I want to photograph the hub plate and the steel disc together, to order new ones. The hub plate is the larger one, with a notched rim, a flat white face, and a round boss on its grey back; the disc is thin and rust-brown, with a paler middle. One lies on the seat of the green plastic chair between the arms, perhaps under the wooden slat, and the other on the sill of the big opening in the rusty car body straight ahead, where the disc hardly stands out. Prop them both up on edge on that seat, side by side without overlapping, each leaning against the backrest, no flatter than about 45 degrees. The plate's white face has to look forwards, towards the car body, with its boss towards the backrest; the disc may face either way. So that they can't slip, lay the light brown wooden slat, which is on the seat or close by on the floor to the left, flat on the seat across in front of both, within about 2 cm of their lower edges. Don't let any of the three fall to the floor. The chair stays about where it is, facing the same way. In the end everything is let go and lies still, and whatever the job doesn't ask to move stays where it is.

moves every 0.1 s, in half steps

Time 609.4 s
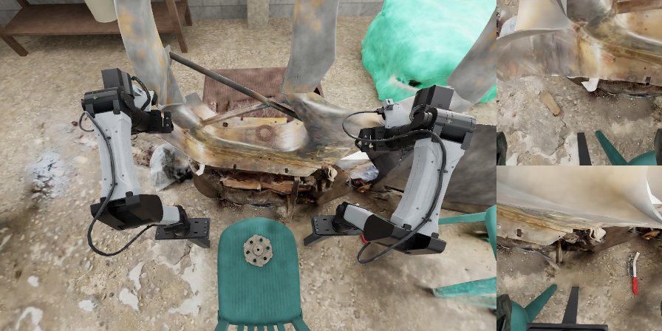C562 R598638341496589545600502505098 L426642360502591542600497502098

R481510489496490498500 L484516481494488496500
R462522477494482496500 L469532462488474495500
R430542457487466493500 L444558426477452490500
R411550441485458489500 L426568400471434488500
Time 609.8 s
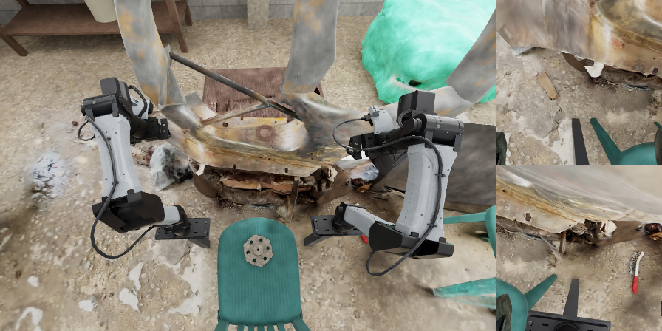C562 R589643336490591539598501521098 L420650353501595531598494516098

R402556432481454487500 L414574384469424488500
R406558433481458485500 L413576387467422489500
R411562437481462485500 L415582396469426488500
R413562439481466485500 L418588408469432490500
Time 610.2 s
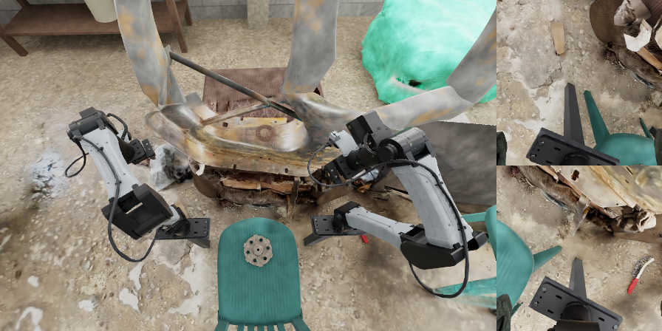C562 R571653323485596524583500556098 L406664334500599511583494556098

R413562441485470485500 L421596438475446494500
R411564445487470487500 L419606464478456496500
R411572445489468487500 L426618498482472495500
R415576441489466487500 L433626519488484497500
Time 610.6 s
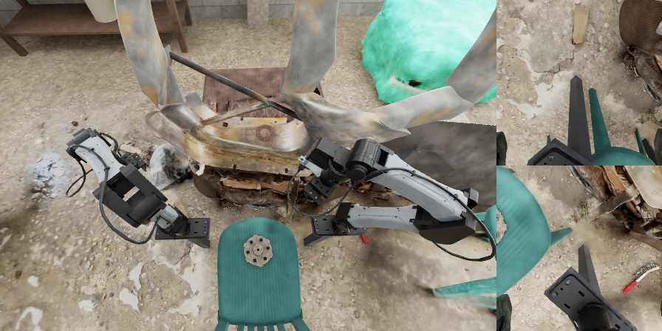C562 R555665311487598512565500576098 L392683331501600501569499572098

R419580436491462487500 L448638532492494497500
R422584434493460487500 L463644533494500496500
R428588430493458489500 L480652528494504496500
R432592427495456488500 L492656523494506496500
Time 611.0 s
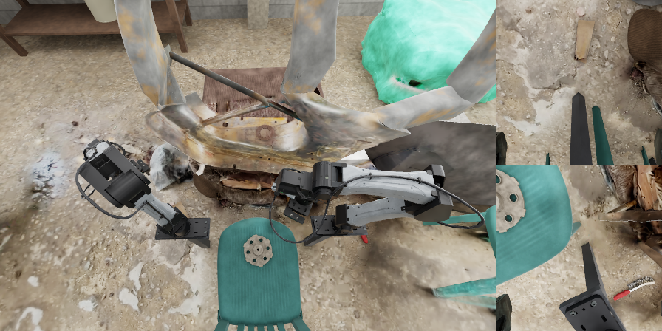C562 R541680300492600506543499590098 L384709338500600501569499572098

R436592427495456490500 L513658509494508496500
R438596425497454488500 L526660498494510496500
R442598424497450488500 L541656483494510496500
R442600422497448488500 L546654476494510496500
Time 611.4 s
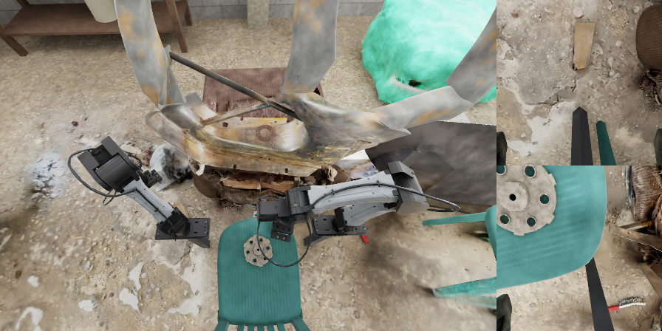C562 R529696289495600503520498598098 L387736339499600501573500569098

R442600424497446486500 L546654474494510494500
R442600424497444486500 L540654477494510494500
R440590427495446490500 L531656483494510494500
R428574428494446496500 L525656488494510496500
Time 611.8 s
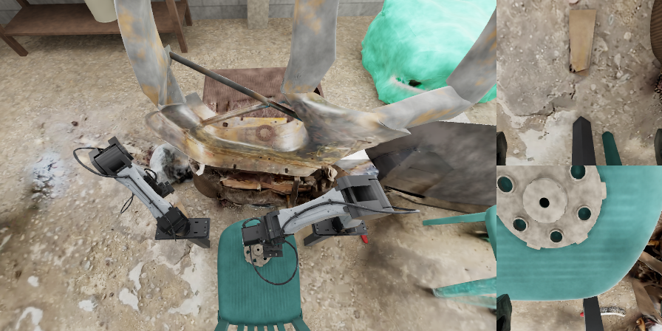C562 R523713279503600503496497600098 L392760336501600500575500566098

R437548441494458500500 L510656501496508498500
R450532454494466500500 L491656517500508502500
R466512471494478502500 L480656524500506502500
R470500480494486504500 L478658524500506502500
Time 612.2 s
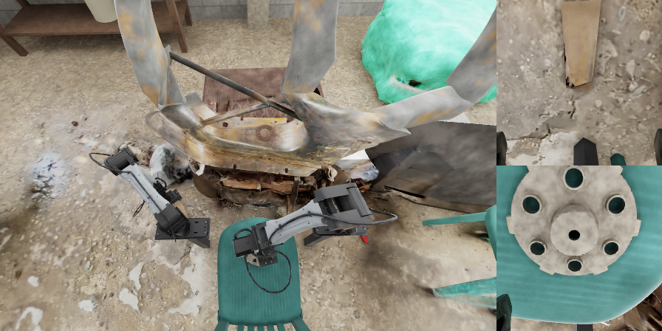C562 R517721273505600502479499598098 L393791336503600497578499563098

R479496484494492504500 L480652524502506502500
R479496484494494504500 L480644524502506504500
R479496486496494504500 L483606519
R479496486496494504500 L487572515
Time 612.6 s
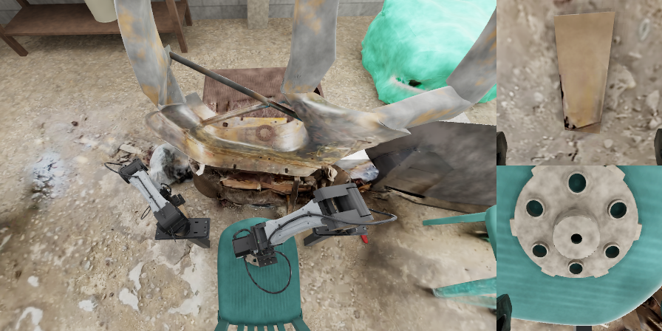C562 R516721272504600501478500597098 L390814339502600498579500561098

R483496487496494504500 L491534511
R491498493 L493516509
R498500496 L498508504
L500506502
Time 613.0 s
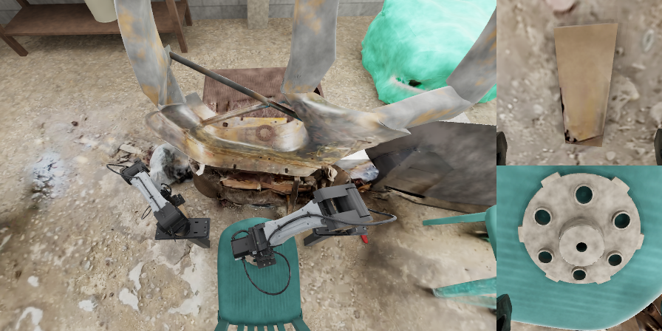C562 R515720271503600500476501597098 L389816340501600499579500561098

L502506500
L502506500
L502506500
L500504500
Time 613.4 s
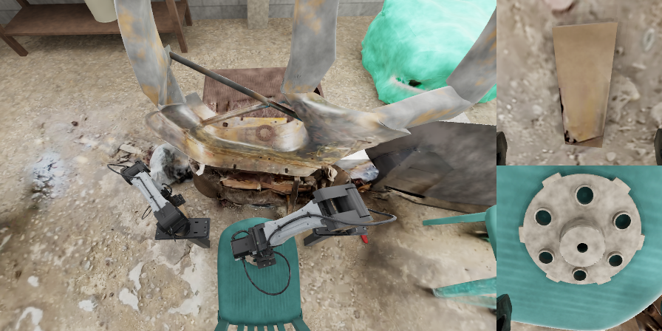C562 R515720271503600500475501597098 L390817340501600498580500561098

hold
hold
hold
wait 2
R505484510492510501460 L506514496
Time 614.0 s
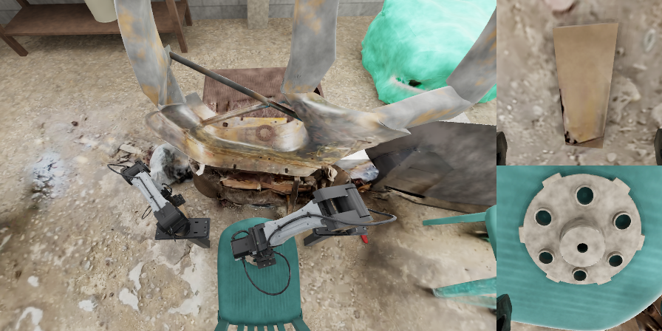C562 R515720271503600500475501597088 L389817341501600498580500561098

R509470517482518501460 L509526493
R521440532466532505463 L519546486
R530414548454544508481 L523558484
R540402549447552510491 L517558489502502500500
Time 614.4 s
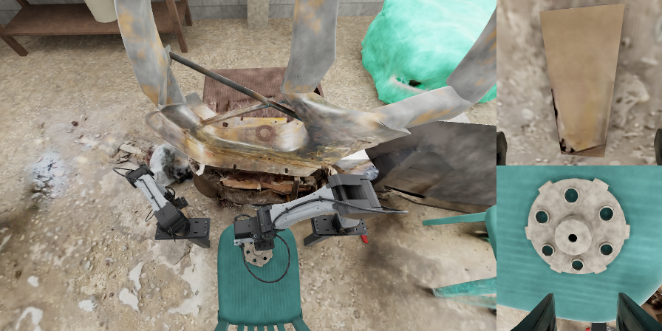C562 R515711277496599484491516598041 L393825338502600497580500560098

R546404542443552509500 L511550493
R551410536440550505500 L500542502
R547410532438550505500 L495538510
R545410531436550507500 L495534510
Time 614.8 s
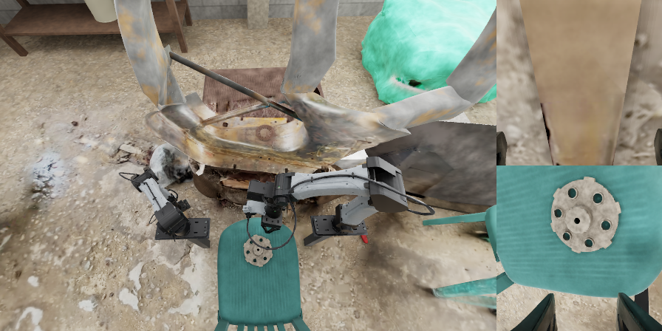C562 R520695287484590460517542589041 L393833337501600498580500560098

R540406529435550509500 L498532506
R538410525437546511500 L502532502
R532412524441544513500 L502532500
R519428515455532516500 L500520502
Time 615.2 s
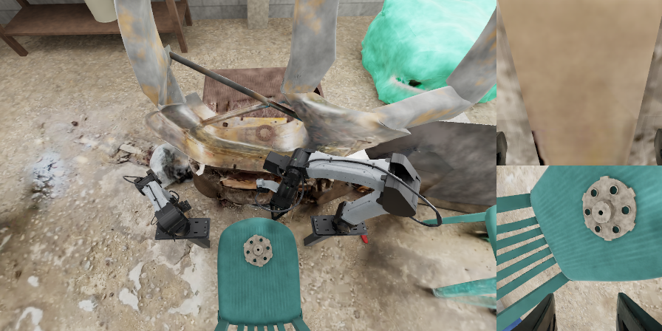C562 R525682294469576443539565565041 L393839337501600498580500560098

R509440507467522517500 L500508502
R502458498481510514500 L498500504
R500470498489504511500 L496500506
R498476498495502510500 L498500506
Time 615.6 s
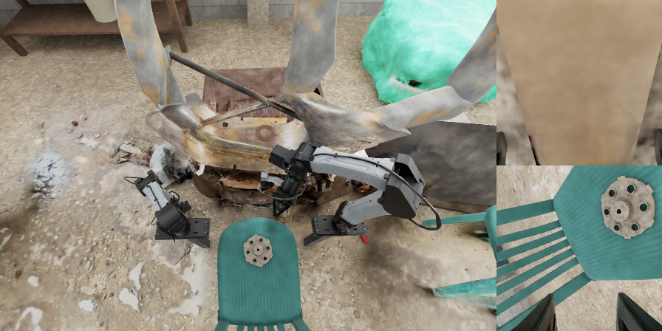C562 R526678295462568438540573556041 L393839337501600498580500560098

R500482500497502508500 L498500504
R500484500498502506500
R502484500498502506500
R502486500
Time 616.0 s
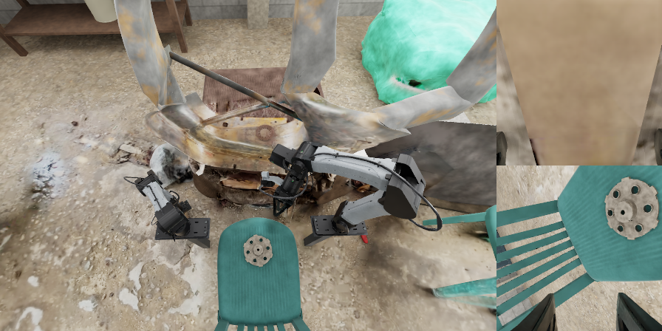C562 R526676295461567437539574555041 L393839337501600498580500560098

R500490500
R500496500
hold
hold
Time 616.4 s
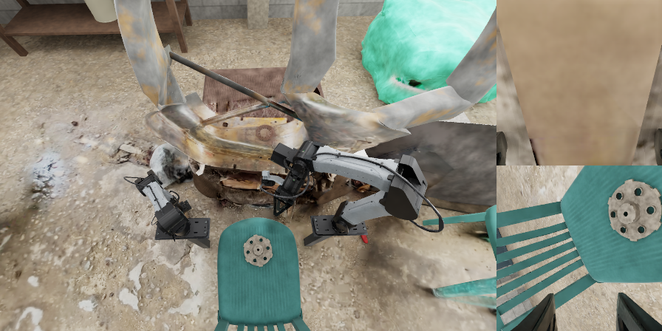C562 R526675295460566437538575554041 L393839337501600498580500560098

hold
L500500500500500500460
L500500500500500500460
L500500500500500500460
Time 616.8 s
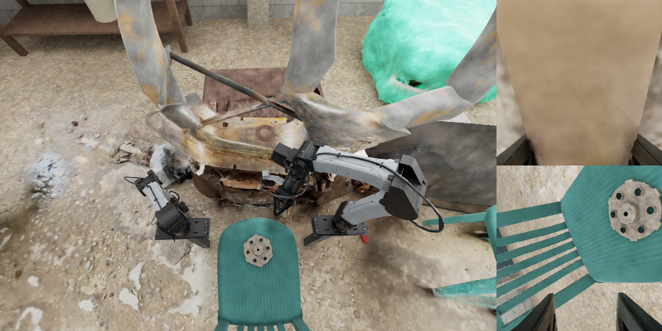C562 R526675295460566437538575554041 L393839338501600498580500560058

L500500500500500500460
L500500500498500500460
L500500500498500500460
L500500500500500500460
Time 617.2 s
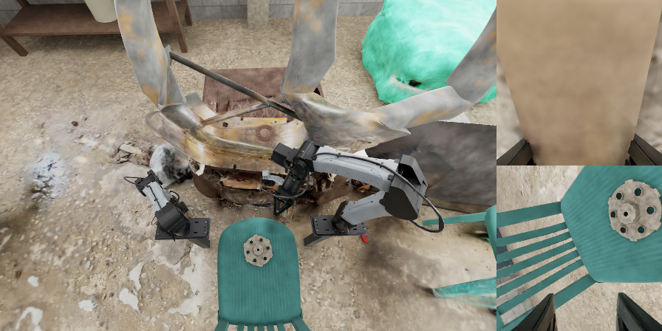C562 R526675295460566437538575554041 L393839338501600498580500559056

hold
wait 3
L500462500
L500424500
L494386506
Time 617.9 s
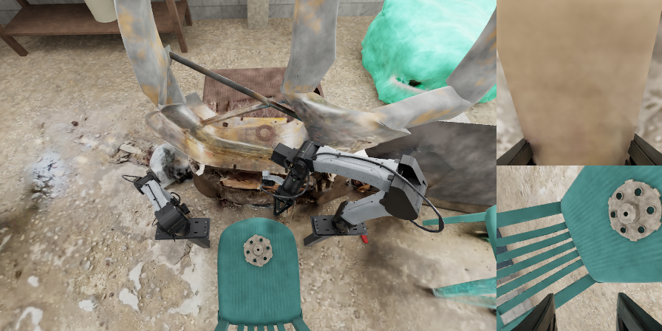C562 R526675295460566437538575554041 L399834332505600494580499560056

L472366530504500506490
L456350550511500511490
L458344548511498511490
L471338534509498509490
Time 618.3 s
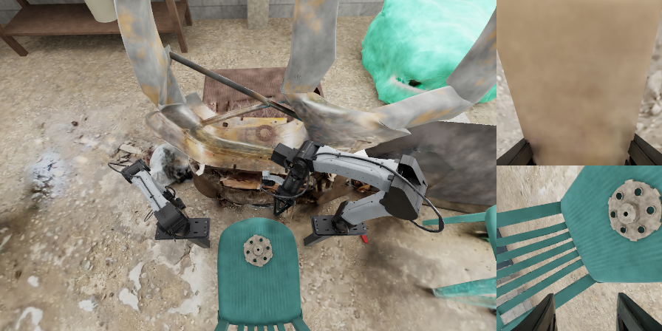C562 R526675295460566437538575554041 L396814334504600495581499559056

L483336519507496507490
L487328515507494507490
L485320517507492507490
L487312519507488507490
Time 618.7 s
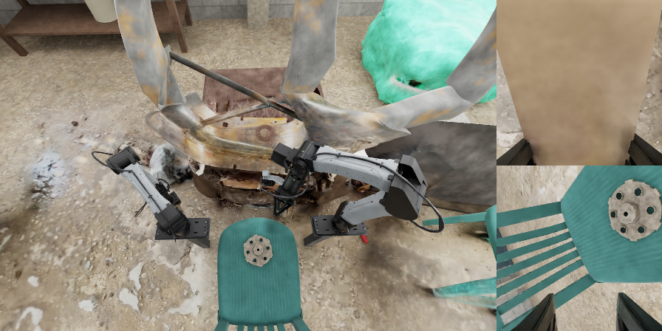C562 R526675295460566437538575554041 L398784334504600495580499560056

L492310521507486509490
L500316522509478509490
L504324524509472509490
L512336527509462509490
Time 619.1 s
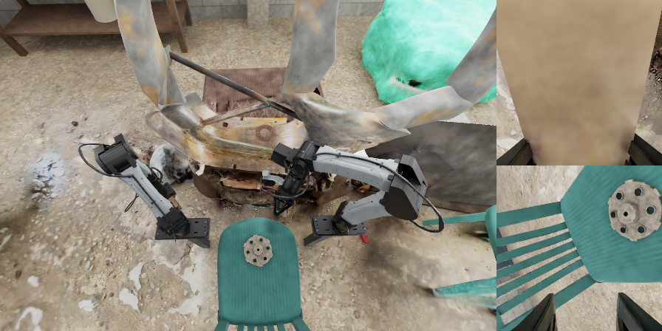C562 R526675295460566437538575554041 L400757334505600494576500565056

L522344528509456509490
L538352521509444509490
L551354514509434509490
L571372504509440509490
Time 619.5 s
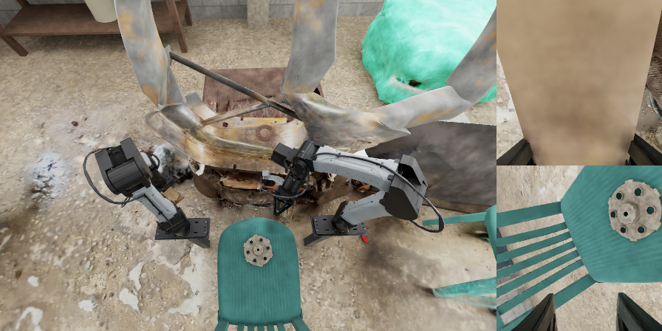C562 R526675295460566437538575554041 L409728335504600494559502581056

L582390501509450509490
L601426514508486505490
L615452529508518503490
L631474530506548502490
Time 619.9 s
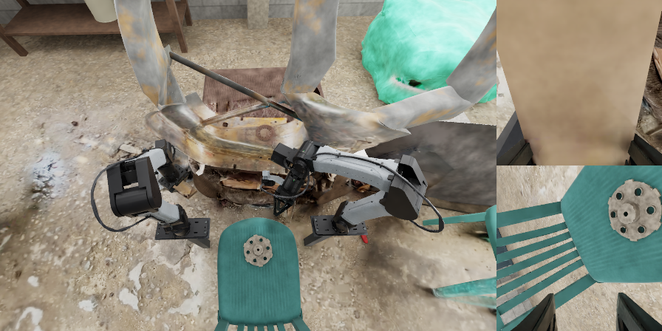C562 R526675295460566437538575554041 L428717337502600495563503578056

L641478527506564502490
L644476517510574501490
L647474504510578499490
L645478478508580497490
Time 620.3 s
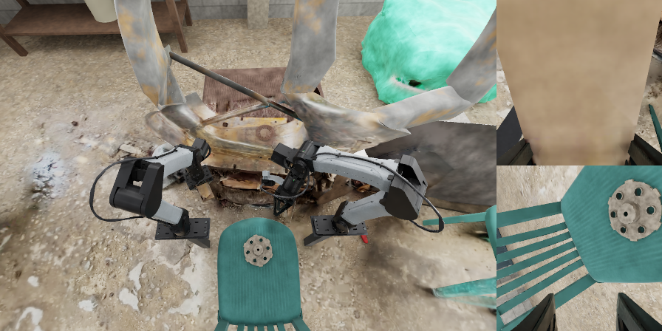C562 R526675295460566437538575554041 L454715336499600495592503539056

L645478462508580497490
L633482437506582498490
L626482420504580498490
L604486401504576498490
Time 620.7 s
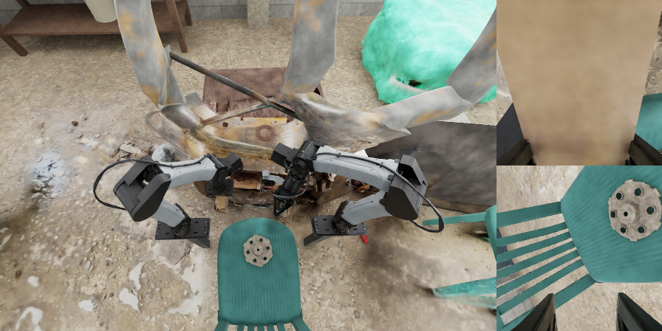C562 R526675295460566437538575554041 L476713322497600496599502489056

L592488392504572496490
L577492385504566496490
L571496382502562494490
L568502378502556494490
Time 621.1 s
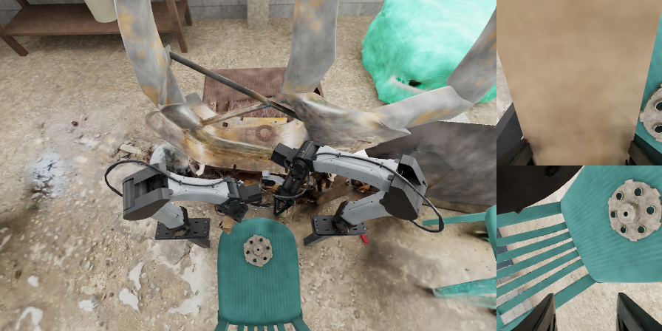C562 R526675295460566437538575554041 L487714303495600498587503451056

L566506374502552494490
L564510370502546494490
L558514369500540494490
L554516371500536494490
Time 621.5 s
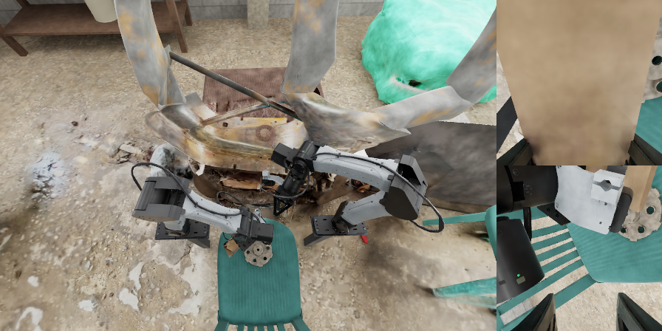C562 R526675295460566437538575554041 L496718278494600500562504422056

L552518371499536492490
L554518369497536492490
L552518367498536494490
L552518367498538494490
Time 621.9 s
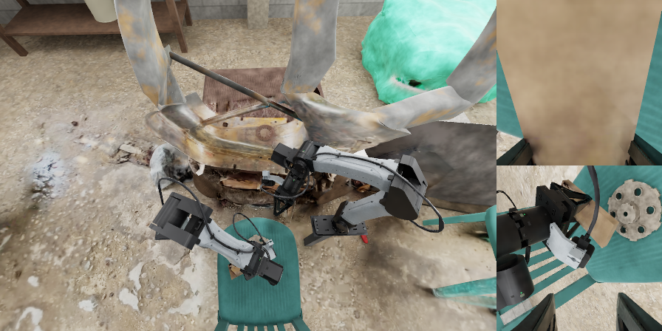C562 R526675295460566437538575554041 L502722256494600502541504409056

L551518365496538494490
L550516370496540494490
L548516372496542494490
L536524399498534496490
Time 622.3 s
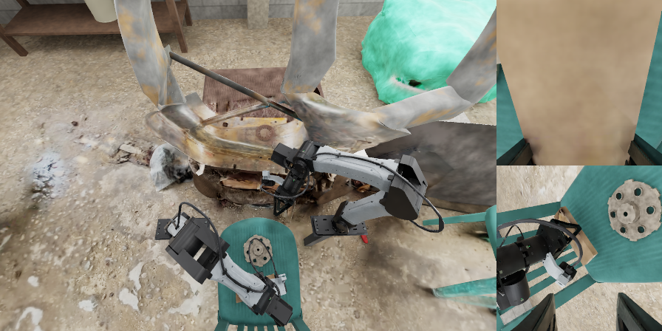C562 R526675295460566437538575554041 L509727233496600501519502402056

L528532424498526496490
L517542461498514498490
L515548481498508498490
L513540491
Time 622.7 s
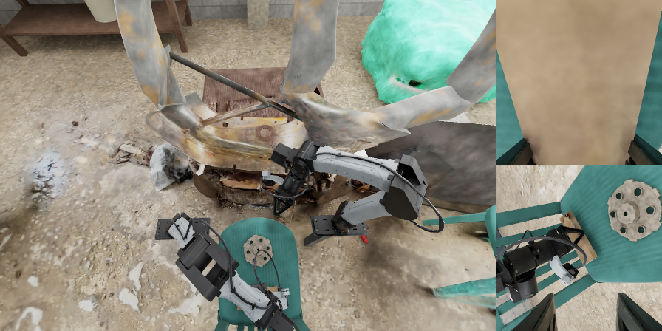C562 R526675295460566437538575554041 L510735227496600502511503401056

L511532493
L509522493
L508518495
L506512496
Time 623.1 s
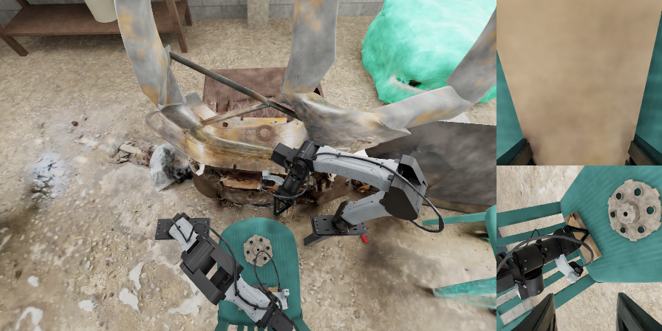C562 R526675295460566437538575554041 L511739227496600502510502401056

L504506498
L504502498
L506500498
L506500498
L506500498
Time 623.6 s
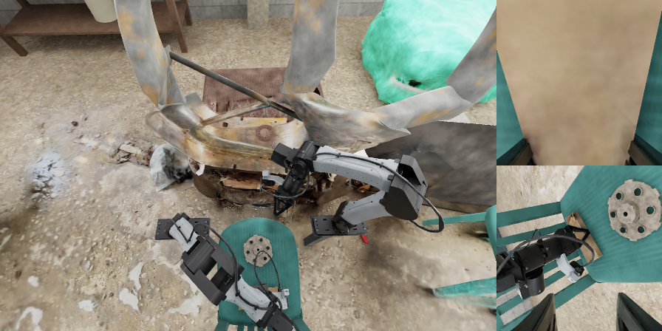C562 R526675295460566437538575554041 L511740227497600502510502401056

L504500498
hold
hold
hold
L500500500500500500540
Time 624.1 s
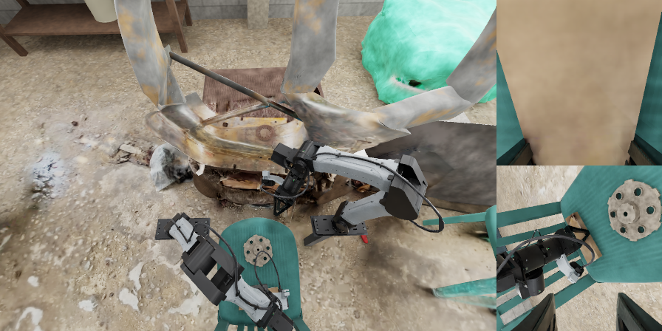C562 R526675295460566437538575554041 L512740226497600501510502400060

L500500500500500500540
L500500500500500500534
L500500500500500500506
hold
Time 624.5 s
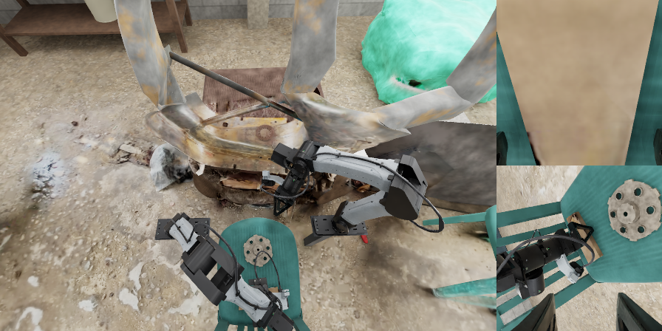C562 R526675295460566437538575554041 L512740226497600501510502400097

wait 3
L500486502
L500472502
L501444516500508500500
L506418524498516496500
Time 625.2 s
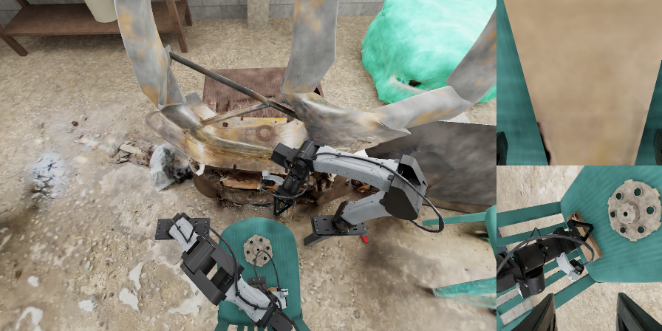C562 R526675295460566437538575554041 L510739228494600504507504400097

L514412545493536493500
L518420571491552493500
L510442594496568496500
L502456600498576498500
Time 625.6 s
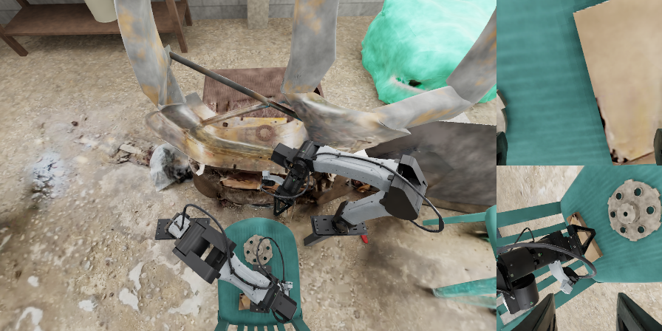C562 R526675295460566437538575554041 L512729240496600502485501401097

L500456596498582498500
L502452594498586496500
L504452594498586496500
L500454596498588496500
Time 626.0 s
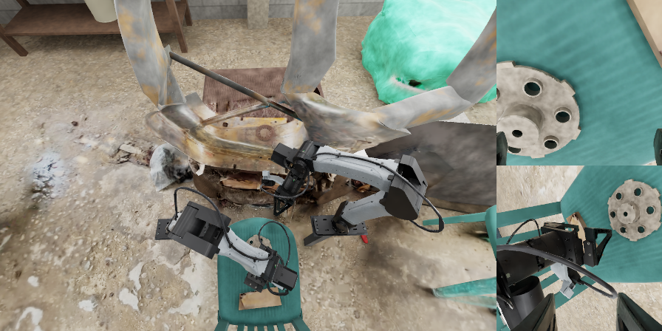C562 R526675295460566437538575554041 L512725253496600502454500411097

L499458590498584496500
L497458587498582496500
L497464564500566496500
L498470546500552496500
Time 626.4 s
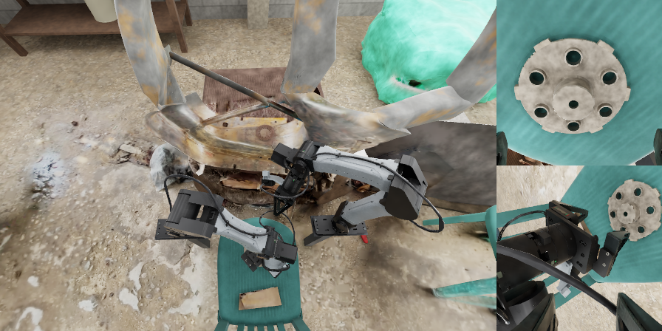C562 R526675295460566437538575554041 L512721267497600502426498433097

L496478524500534496500
L493482515500520496500
L493482509500510496500
L494482506
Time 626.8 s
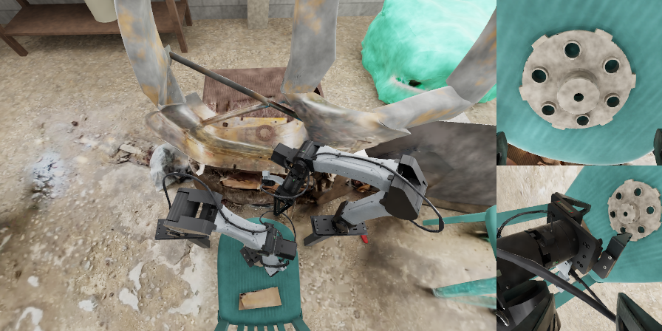C562 R526675295460566437538575554041 L512721270497600502417498445097

L496480506
L496480506
L500484506
L498492504
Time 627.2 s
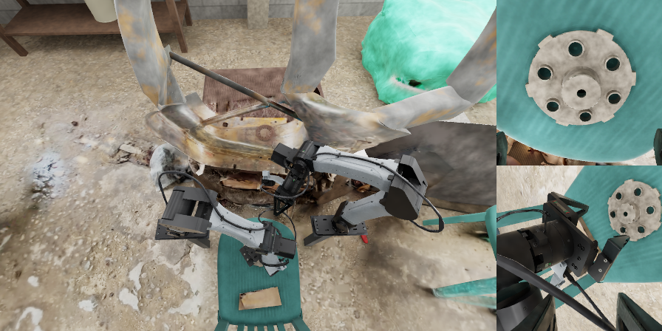C562 R526675295460566437538575554041 L512718270499600501416500445097

L496500502
L496502502
hold
hold
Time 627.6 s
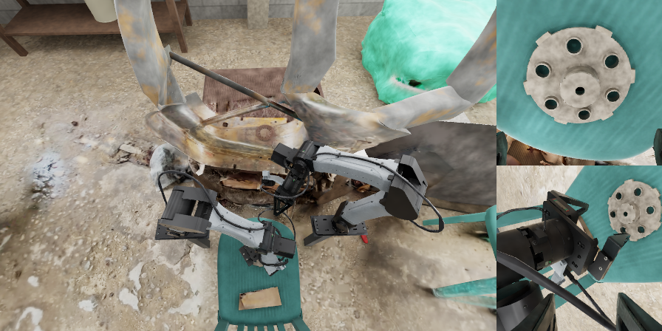C562 R526675295460566437538575554041 L512719270499600501416500445097

hold
hold
L500512500500500500475
L500526500500498500475
L498550500500498502487
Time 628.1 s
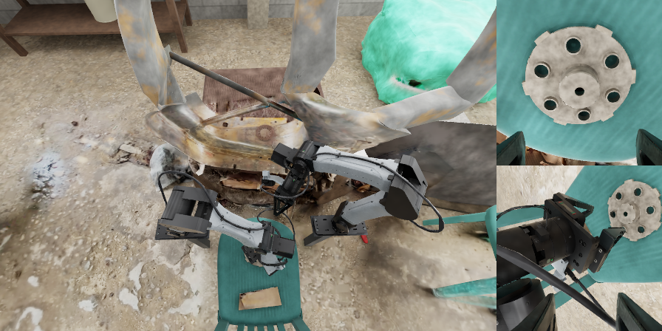C562 R526675295460566437538575554041 L512720270500600501416501445073

L498570502
L490578503503498508500
L482578505503496512500
L488564503503498508500
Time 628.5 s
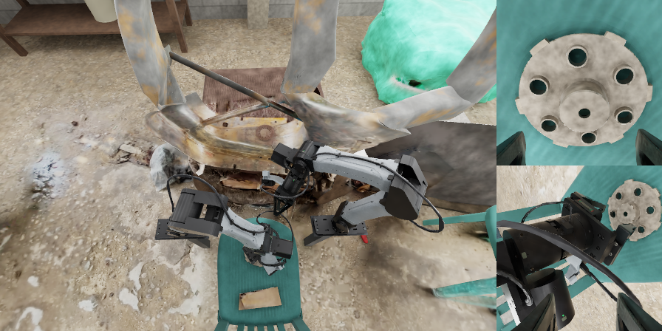C562 R526675295460566437538575554041 L513728270501600501417501445073

L490558503502498506500
L490554503502498506500
L488554503501498508500
L488542501501498508500
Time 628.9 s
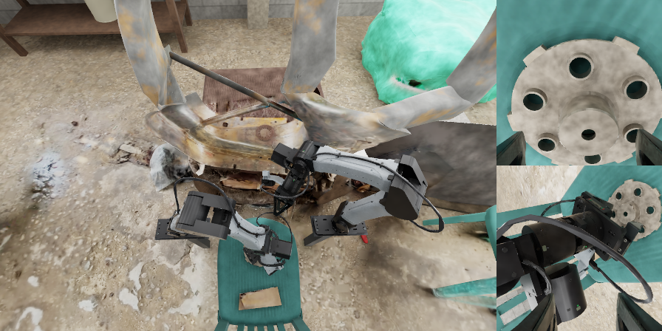C562 R526675295460566437538575554041 L513734271501600502417502445073

L486532501501498508500
L490524501500498506500
L490522501500498506500
L490522501500498506500
L490522501500498506500
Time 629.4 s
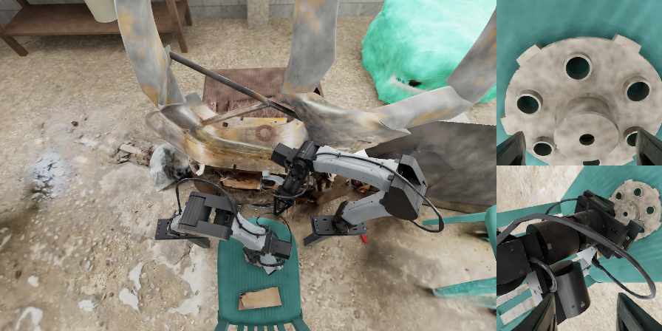C562 R526675295460566437538575554041 L512735271500600502417501445073

L492520501500498506500
L494512498
L500504498
hold
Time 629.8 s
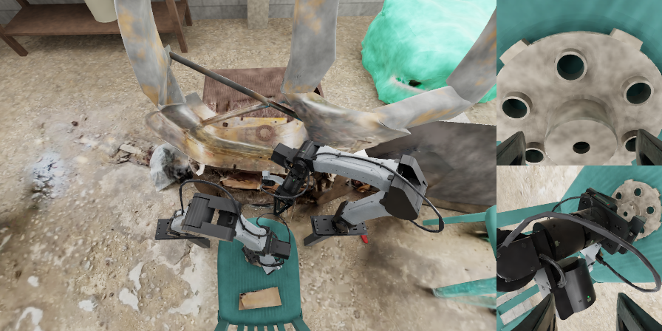C562 R526675295460566437538575554041 L511737271497600502417499444073

hold
hold
hold
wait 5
L502500498500500498460
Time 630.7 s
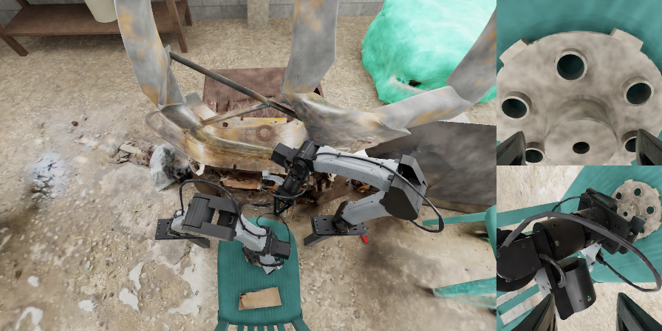C562 R526675295460566437538575554041 L511737271497600502417499444063

L502498498500500498460
L502500498500500500460
L500500500500500500460
L500498500500500500460
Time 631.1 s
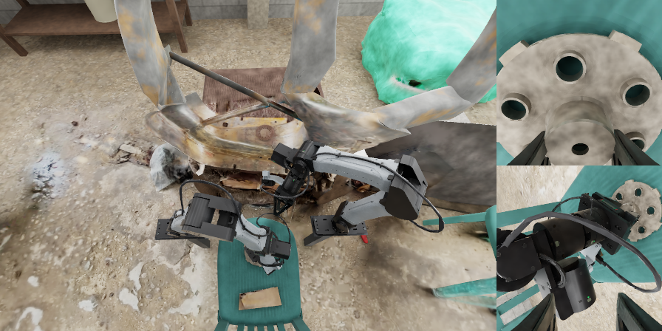C562 R526675295460566437538575554041 L511737271498600502417499444042

L500498500500500500460
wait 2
L500486500
L500472500
L504446498504504498490
L508420495507506493490
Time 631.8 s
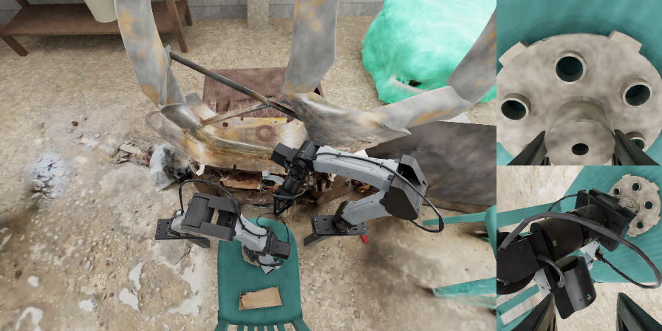C562 R526675295460566437538575554041 L507736272492600504417495444042

L517406491522518480490
L531402483535528467490
L525408484547536464490
L517414493555538465490
